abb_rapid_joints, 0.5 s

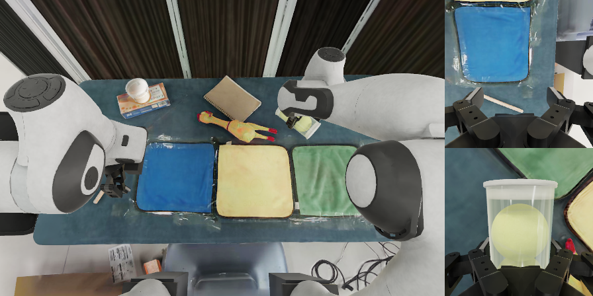R joints -2 30 1 -111 -1 140 90, 618 -261 75, -2 0 -100, -70 71 1, 70. L joints 0 -42 -1 -154 1 113 45, 330 252 315, 2 2 -100, -100 2 -1, 85. Camera 144 13 877, 41 1 -91, 1 -100 -1
T_ROB_R: MoveAbsJ [-2.0,29.8,1.2,-111.1,-1.2,140.0,90.0], vmax, fine, tool0;
T_ROB_R: g_MoveTo 70.3;
T_ROB_L: MoveAbsJ [-0.2,-41.8,-0.5,-154.0,1.1,113.1,45.3], vmax, fine, tool0;
T_ROB_L: g_MoveTo 85.0;

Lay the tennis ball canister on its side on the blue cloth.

T_ROB_R: MoveAbsJ [-0.6,21.7,1.7,-114.5,-0.4,135.6,91.3], vmax, fine, tool0;
T_ROB_R: g_MoveTo 30.4;
